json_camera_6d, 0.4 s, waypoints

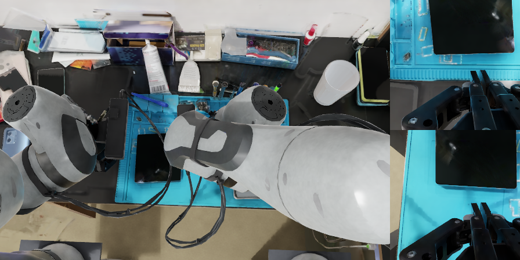R 2 55 915, -36 29 89, -4 -95 30, 6. L -188 55 913, 29 29 91, -3 96 -29, 7. Camera 963, 0 -30 -95
{"right": {"position": [0.002, 0.055, 0.915], "rotation": [-0.934, -0.073, -0.351, -0.037, -0.954, 0.297], "gripper": 0.006}, "left": {"position": [-0.188, 0.055, 0.913], "rotation": [0.957, -0.058, -0.285, -0.030, 0.955, -0.294], "gripper": 0.007}}

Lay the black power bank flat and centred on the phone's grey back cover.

{"right": {"position": [-0.006, 0.058, 0.922], "rotation": [-0.930, -0.106, -0.352, -0.008, -0.952, 0.307], "gripper": 0.006}, "left": {"position": [-0.182, 0.058, 0.920], "rotation": [0.954, -0.092, -0.285, 0.001, 0.953, -0.304], "gripper": 0.006}}
